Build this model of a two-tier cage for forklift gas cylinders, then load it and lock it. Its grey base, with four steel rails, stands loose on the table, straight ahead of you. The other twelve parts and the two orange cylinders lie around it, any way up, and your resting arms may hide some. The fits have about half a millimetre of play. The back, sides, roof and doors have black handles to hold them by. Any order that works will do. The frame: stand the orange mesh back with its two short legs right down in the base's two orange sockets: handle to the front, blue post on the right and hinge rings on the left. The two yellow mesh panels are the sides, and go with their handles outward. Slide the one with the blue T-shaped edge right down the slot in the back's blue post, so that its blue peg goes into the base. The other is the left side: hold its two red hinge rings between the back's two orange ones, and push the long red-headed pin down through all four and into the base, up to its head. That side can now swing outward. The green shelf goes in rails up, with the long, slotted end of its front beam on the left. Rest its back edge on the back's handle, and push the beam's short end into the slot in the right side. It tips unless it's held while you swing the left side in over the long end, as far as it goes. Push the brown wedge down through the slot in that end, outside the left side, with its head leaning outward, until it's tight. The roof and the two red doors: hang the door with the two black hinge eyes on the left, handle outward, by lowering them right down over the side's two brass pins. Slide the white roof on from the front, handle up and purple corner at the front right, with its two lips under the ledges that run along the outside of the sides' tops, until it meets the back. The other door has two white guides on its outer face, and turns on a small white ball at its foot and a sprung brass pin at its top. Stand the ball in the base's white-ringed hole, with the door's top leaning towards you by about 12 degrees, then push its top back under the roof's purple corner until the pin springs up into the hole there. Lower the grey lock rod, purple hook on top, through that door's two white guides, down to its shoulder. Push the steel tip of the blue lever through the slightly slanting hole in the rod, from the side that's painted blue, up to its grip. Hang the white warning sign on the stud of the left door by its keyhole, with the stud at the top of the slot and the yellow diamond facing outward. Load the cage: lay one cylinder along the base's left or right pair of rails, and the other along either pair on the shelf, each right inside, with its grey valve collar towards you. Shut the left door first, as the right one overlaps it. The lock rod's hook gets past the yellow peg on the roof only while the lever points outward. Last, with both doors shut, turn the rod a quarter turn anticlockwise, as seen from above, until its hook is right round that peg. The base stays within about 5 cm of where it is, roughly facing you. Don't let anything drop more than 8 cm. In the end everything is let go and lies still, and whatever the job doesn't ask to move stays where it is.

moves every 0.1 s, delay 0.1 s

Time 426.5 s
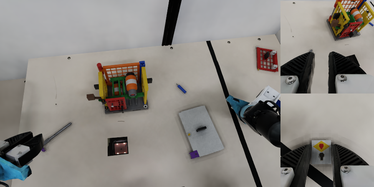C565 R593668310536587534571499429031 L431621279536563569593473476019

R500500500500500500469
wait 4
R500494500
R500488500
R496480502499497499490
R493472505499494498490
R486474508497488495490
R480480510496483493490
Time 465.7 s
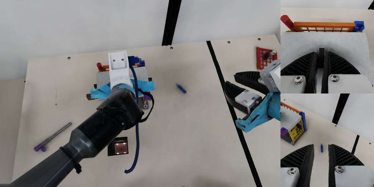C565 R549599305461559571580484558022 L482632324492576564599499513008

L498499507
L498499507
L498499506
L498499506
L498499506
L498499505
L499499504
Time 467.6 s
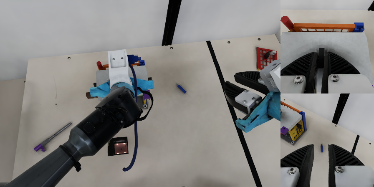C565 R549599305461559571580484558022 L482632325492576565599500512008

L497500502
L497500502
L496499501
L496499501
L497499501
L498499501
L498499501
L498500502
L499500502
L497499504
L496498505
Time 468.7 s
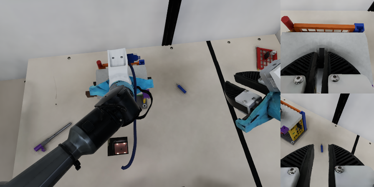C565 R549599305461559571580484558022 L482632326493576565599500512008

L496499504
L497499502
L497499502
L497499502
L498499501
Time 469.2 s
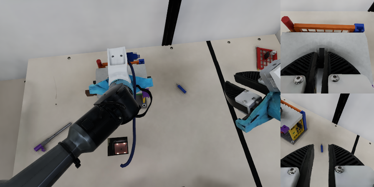C565 R549599305461559571580484558022 L482631327493576565599500511008

L498499501
L498499501
L498499501
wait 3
L499500499500502500492
L499500498499504500492
L497499500499504500492
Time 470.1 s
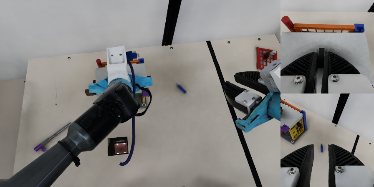C565 R549599305461559571580484558022 L481631327493576564599499511008

L497499501500503500492
L499500501
L500501500
L500502500
L500502500
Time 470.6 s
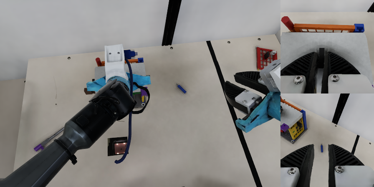C565 R549599305461559571580484558022 L480631328495576564600499510008

L499501500
hold
L499501499
L499500499
L500500499
L501500499
L502501499
L503501500
L501501501
L499501503
L498499504
L497498505501501501492
L497499504
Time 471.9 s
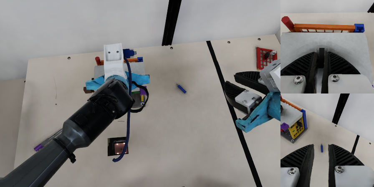C565 R549599305461559571580484558022 L480631329495576564600499509008

L499499503
L499499503
L499499502
L499499502
L499499502
L499499502
L499499502
L499500500500502501492
L499500499500504500492
L498499500500503501492
L497498501
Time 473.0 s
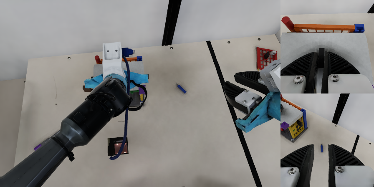C565 R549599305461559571580484558022 L479631330496576565600499507008

L498498500
L500499500
L500500500
L501500501
L499500500
L498499500
L498499500
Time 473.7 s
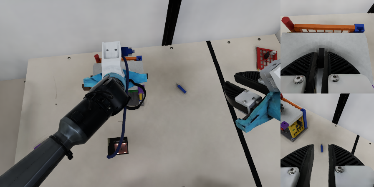C565 R549599305461559571580484558022 L479631331496576565600499506008

L498498500
L499498499
L501498499
L502499499
L503499500
L502499501
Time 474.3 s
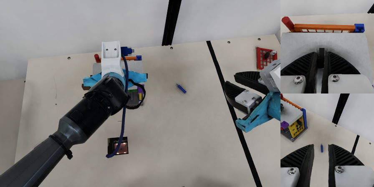C565 R549599305461559571580484558022 L478631331496576565600500506008

L500500502
L498498503
L496497504501500500492
L495496505
L495496505502500500492
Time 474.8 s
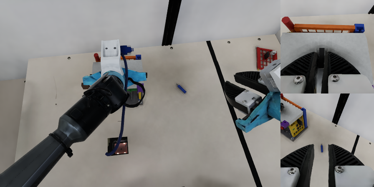C565 R549599305461559571580484558022 L478631332496576565600500506008

L497496504
L498496502
L499496501
L500497500
L500497500
L500497500
L500497500
L500497500
L500497500
L500497500
L500498500
L500498500
L500498500
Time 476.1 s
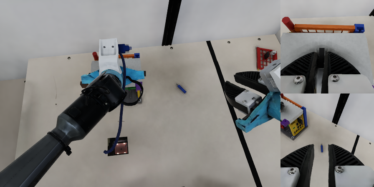C565 R549599305461559571580484558022 L477631333496576565600499506008

L500498500
L500498500
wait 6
L499500499500502500492
L498501499500504500492
L497500500500504500492
L496498502
L498499502
L500500502
L501501502
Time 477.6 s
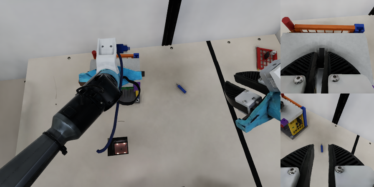C565 R549599305461559571580484558022 L476631334498575566600500503008

L501502502
L499501502
L498501501
L498500502
hold
L501500501
L504499500
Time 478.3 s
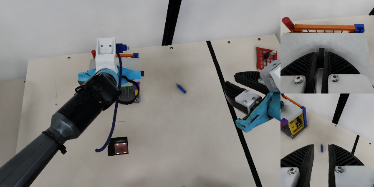C565 R549599305461559571580484558022 L475631334498575566600500502008

L505500501
L505501502
L502500503
L500500504
L498499506501499499492
L497497507
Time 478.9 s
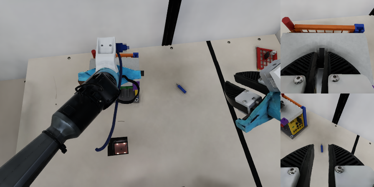C565 R549599305461559571580484558022 L475631335498575566600500502008

L497498507
L496497508
L496496508502499499492
L498496507
L500496505
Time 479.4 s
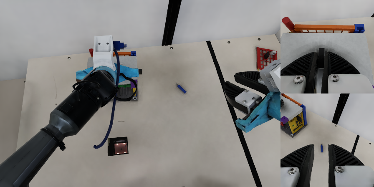C565 R549599305461559571580484558022 L473631336497575566600500504008

L501496504
L502496504
L502496504
L502496504
L502496504
L502496503
L502497502
L502497501
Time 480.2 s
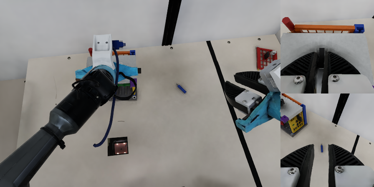C565 R549599305461559571580484558022 L473631337497575566600500504008

L502497501
L502497501
R498505499498498498500 L502498501
R497510499497496496500 L502498500
R495519498495492490500 L502498500
R494526497494489486500 L502498500
R495531497494487482500 L502499500
R496532498494486480500 L502499500
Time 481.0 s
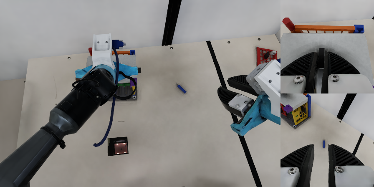C565 R547605304461566564572480566022 L473631337497575567600500504008

R497531498495486480504
R497529498496485480500
R497527498497485480500
R497527498497484479500
R498525499498484479500
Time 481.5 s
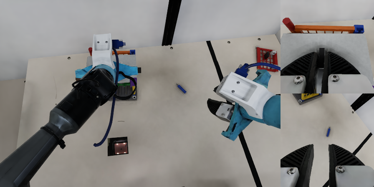C565 R544617303468580551549469581023 L473631337497575567600500504008

R499523500498484480500
R499521501499484480505
R498520501500483480505
R497517502501483480505
R497516502502483481500
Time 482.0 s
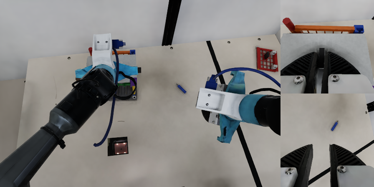C565 R542627302481589541515461591026 L473631337497574567600500504008

R497515503502482481500
R496513504502482481500
R495512505503482481505
R494510506504482482505
R493508507505481482505
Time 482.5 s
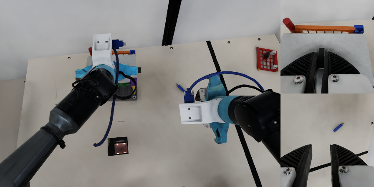C565 R539633302492591540485459590029 L473631337497574567600500504008

R492507507505481482500
R490506507505481482500
R489506507505481483500
R488505507506481483500
R486503507506480483500
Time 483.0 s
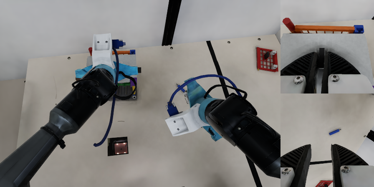C565 R535636304502590544453462579031 L473631337497574567600500504008

R484502507507480484505
R483501507507480484505
R481500507508480485505
R480500506508480485500
R478499505508480485500
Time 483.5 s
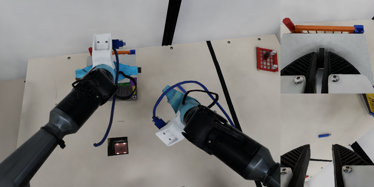C565 R527638306506585553425468559035 L473631337497574567600500504008

R476499505508479485500
R470501508509479485500
R464503510509479486500
R459505512509481488500
R457505513509482490500
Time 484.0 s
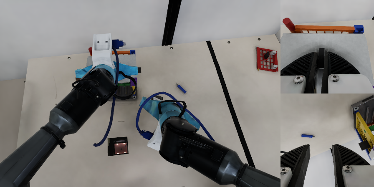C565 R515640308505578562407481531035 L473631337497574567600500504008

R462504512508485493500
R462505509507486493500
R460507507507486494500
R460507506507486494500
R459508504507486494500
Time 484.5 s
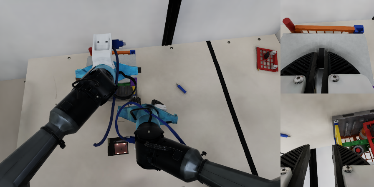C565 R498646311499572569400492506035 L473631337497574567600500504008

R459509502507486494500
R460509501506486495500
R462507504505488496500
R466504506505490497500
R470501507504492498500
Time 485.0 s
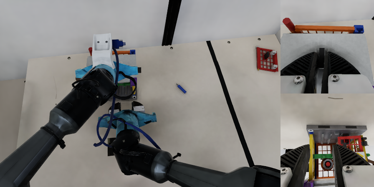C565 R484652311491569572401499489035 L473631337497574567600500504008

R480498505504495498500
R485496508503497499500
R488494510503499499500
R489494512
R492494511
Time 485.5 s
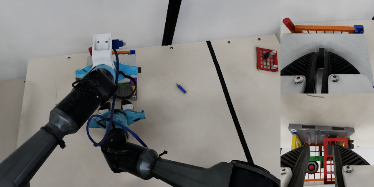C565 R476654313488568573401501483035 L473631337497574567600500504008

R495495510
R498495508
R499495508
R499495509
R498495510
